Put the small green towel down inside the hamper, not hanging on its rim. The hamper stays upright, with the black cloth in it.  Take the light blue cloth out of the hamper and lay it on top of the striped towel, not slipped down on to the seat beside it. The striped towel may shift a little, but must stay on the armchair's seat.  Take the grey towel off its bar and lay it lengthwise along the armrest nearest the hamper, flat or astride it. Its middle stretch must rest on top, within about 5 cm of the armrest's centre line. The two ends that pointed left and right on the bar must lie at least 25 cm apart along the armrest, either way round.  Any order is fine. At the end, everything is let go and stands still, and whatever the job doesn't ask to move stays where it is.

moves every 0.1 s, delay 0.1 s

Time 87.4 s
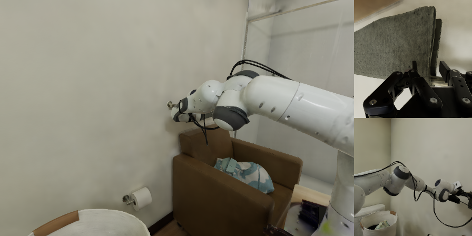C514 R516553545490538592401500489044e551515383

R501503505
R500501502
hold
R499498499
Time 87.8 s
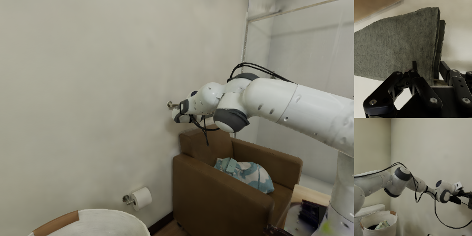C514 R517554546490538592401500489044e552517384

R499498499
hold
hold
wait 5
R501500499500501500460
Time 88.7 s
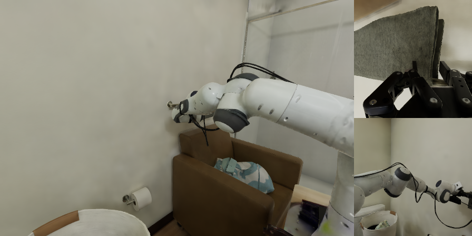C514 R516553546490538592401500489044e552517384

R501500499500501500460
R501500499500501500460
R501500499500500499468
R501501498500500499478
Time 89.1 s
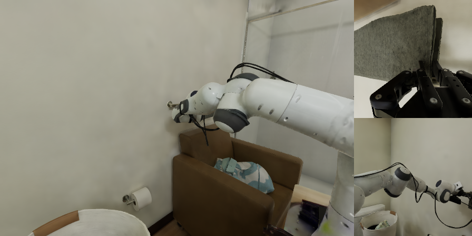C514 R516553546490537592401500489017e552517384

R501501498500500499483
R501501498500500499483
R501501499500500499484
hold
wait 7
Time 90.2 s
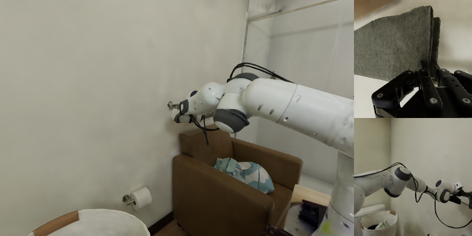C514 R516553546490537592401500489016e551516384

R505499494
R509497489
R512488487
R513479486
R514468487498501502490
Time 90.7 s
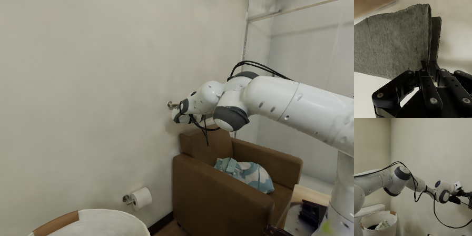C514 R517552544490536593401503488011e551513383

R516458489498502503489
R511453489498501502500
R506451489498500502500
R500500500500500500500
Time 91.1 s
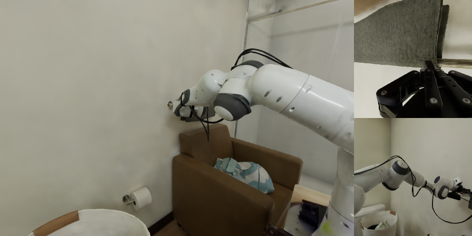C514 R521540542492535593400502491000e551506380

R500500500
R500508503
R499501503
R497495504
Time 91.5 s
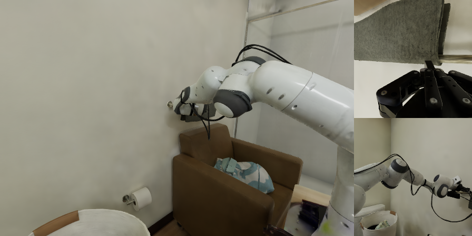C514 R522542541493536593400503491000e551504379

R496493504
R496492504
R496492504499502509540
R496491505496505516540
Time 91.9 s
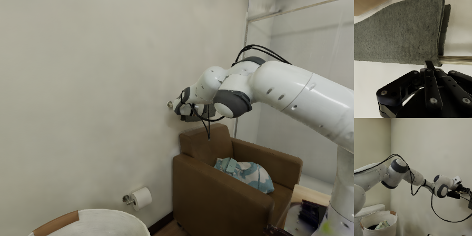C514 R522541541493536593400502491002e551504379

R497491506493507522540
R496492506491508525540
R494493506490508526530
R493495505489508527521
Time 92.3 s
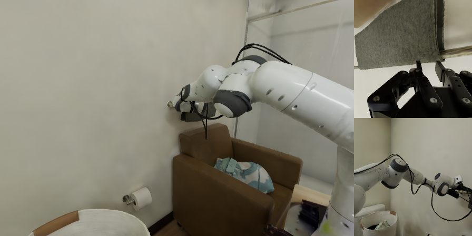C514 R523540542492541591402482500040e551503379

R493495505489508527512
R493495504489509528500
R493494504489509528500
R494494505489509528500
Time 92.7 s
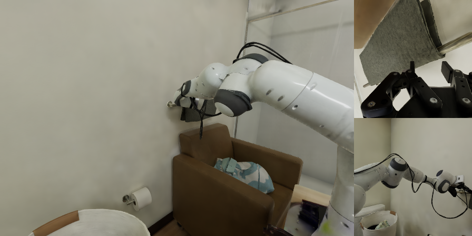C514 R523539543490547588409459512052e551502379

R494493505489508528500
R494493506489508528500
R494492507489508528500
R493492507489508529500
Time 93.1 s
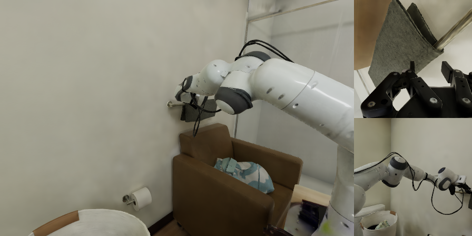C514 R523538543486553584423441524052e553500380

R493493506489508529500
R492493506488507529500
R491494506488507529500
R490493506488507530500
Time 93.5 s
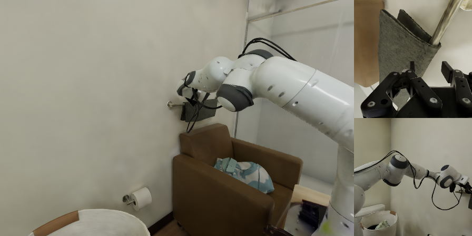C514 R523538544481557580442428537052e555498381

R490493505492505523500
R490493503494502516500
R490494502496500510500
R490496501497499508500
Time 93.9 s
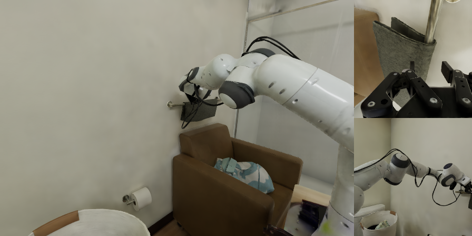C514 R523537545477558578455422544052e557497383

R491496502498499507500
R492497502498499506500
R494496502498499505500
R496497502499499503500
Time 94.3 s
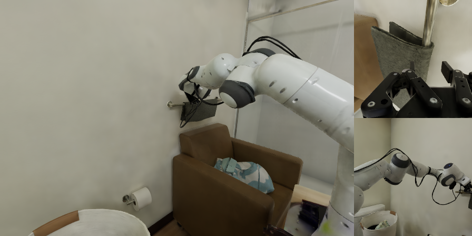C514 R521536545474558577458421545052e558497383

R498498501
hold
hold
R500502500
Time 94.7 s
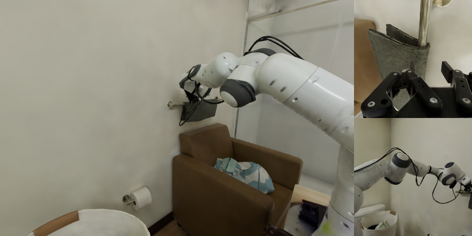C514 R521535545472558577460420545052e559497384

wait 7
R500509509
R499516517500501498500
R498516517
R497517520
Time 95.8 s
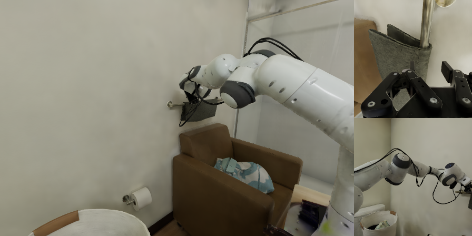C514 R521538547472558576459421545052e559499386

R495516521
R495511518
R494510518
R494509516
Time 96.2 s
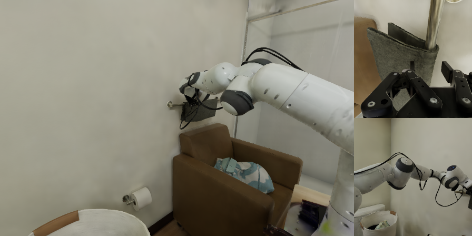C514 R520542551473558577458421545052e561505390

R493508515
R495506512
R495506511
R495506511
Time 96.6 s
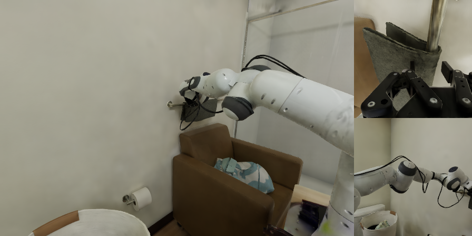C514 R520544554472558577459421545052e564510394

R495506511
R495507511
R495507510
R496505508
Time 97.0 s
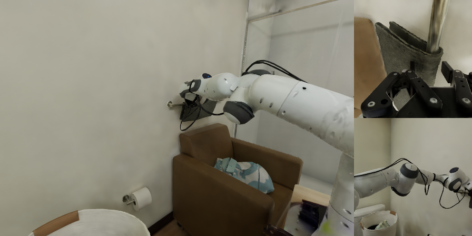C514 R519545557473558576459421545052e566514396

R496504506
R497502504
R497502502
R497501502
